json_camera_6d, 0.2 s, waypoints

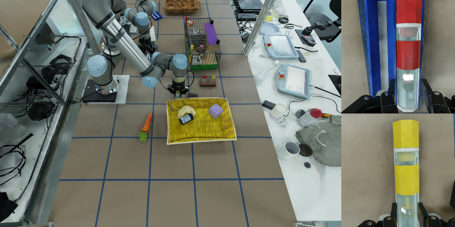R 48 -121 1171, 0 50 87, 99 9 -5, 31. L -172 -438 1340, 1 50 86, -100 -4 4, 38. Camera 979, 0 -50 -87
{"right": {"position": [0.048, -0.121, 1.171], "rotation": [0.102, -0.861, 0.499, 0.995, 0.089, -0.050], "gripper": 0.031}, "left": {"position": [-0.172, -0.438, 1.340], "rotation": [-0.054, 0.863, -0.502, -0.998, -0.041, 0.036], "gripper": 0.038}}

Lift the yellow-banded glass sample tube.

{"right": {"position": [0.046, -0.132, 1.161], "rotation": [0.076, -0.863, 0.500, 0.997, 0.066, -0.037], "gripper": 0.000}, "left": {"position": [-0.172, -0.445, 1.328], "rotation": [-0.050, 0.862, -0.504, -0.999, -0.037, 0.035], "gripper": 0.045}}
